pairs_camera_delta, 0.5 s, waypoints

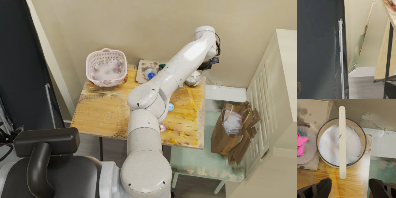R 218 -127 1196, 7 25 96, 100 -3 -7, 40. L -535 108 1059, 13 -32 94, 98 17 -8, 82. Camera 1077, 0 -56 -83

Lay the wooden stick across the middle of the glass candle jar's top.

R: position x=-2 y=-2 z=+0 rotation rx=+0.3 ry=-0.4 rz=+0.2 grip=+1
